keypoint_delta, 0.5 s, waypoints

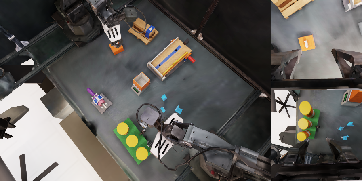R 67 639 21, -32 95 5, 59 16 79, 62. L -97 647 448, 16 99 6, 32 1 -95, 68. Camera 793, -1 96 29, 100 1 0

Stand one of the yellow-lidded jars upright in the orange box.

R444507405505510541521485542 L480567532521500516484499509
